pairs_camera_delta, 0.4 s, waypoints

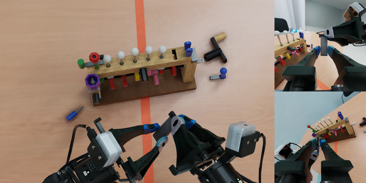R 72 51 742, -51 -76 40, 69 -9 72, 7. L 36 76 766, 85 -51 11, 51 76 -40, 19. Camera 918, 0 -30 -95

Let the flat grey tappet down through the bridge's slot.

R: rotation rx=-0.1 ry=-0.3 rz=+0.5 grip=-7 | L: rotation rx=-0.1 ry=-0.2 rz=+0.2 grip=+13
